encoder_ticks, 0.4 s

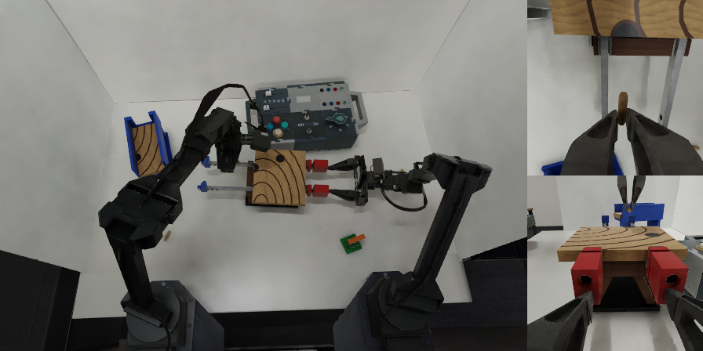R joints -17 48 26 -101 -92 15, 351 -180 94, 8 100 -1, 100 -8 1, 66. L joints -25 22 1 0 68 71, 399 117 154, -3 1 -100, -99 10 3, 6. Camera -20 32 1017, 39 -1 -92, -4 -100 -1
1854,2589,2340,896,1003,2222,66,1765,2294,2063,2047,2822,2852,6

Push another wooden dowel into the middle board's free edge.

1854,2589,2340,896,1003,2222,67,1743,2341,2000,2043,2819,2830,0
